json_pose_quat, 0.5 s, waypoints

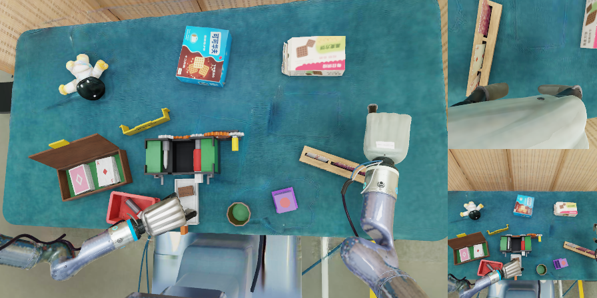R 453 -459 158, 15 6 -99, 99 -9 14, 42, tips -6 95 118, -20 138 141, -25 92 89, -46 87 89, -60 89 72. L 241 41 60, -25 -10 -96, 27 -96 3, 32, tips 25 94 113, 48 131 134, 43 85 81, 56 87 66, 71 88 55. Camera 342 -253 906, 10 19 -98, 1 -98 -19
{"right": {"position": [0.453, -0.459, 0.158], "rotation": [0.029, 0.733, 0.675, 0.075], "gripper": 0.042, "thumb": [-0.006, 0.095, 0.118], "index": [-0.020, 0.138, 0.141], "middle": [-0.025, 0.092, 0.089], "ring": [-0.046, 0.087, 0.089], "little": [-0.060, 0.089, 0.072]}, "left": {"position": [0.241, 0.041, 0.060], "rotation": [0.032, 0.982, 0.132, -0.131], "gripper": 0.032, "thumb": [0.025, 0.094, 0.113], "index": [0.048, 0.131, 0.134], "middle": [0.043, 0.085, 0.081], "ring": [0.056, 0.087, 0.066], "little": [0.071, 0.088, 0.055]}}

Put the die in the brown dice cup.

{"right": {"rotation": [0.028, 0.734, 0.675, 0.074], "gripper": 0.046, "index": [-0.020, 0.137, 0.140]}, "left": {"position": [0.241, 0.036, 0.042], "rotation": [0.031, 0.983, 0.123, -0.131], "gripper": 0.038}}
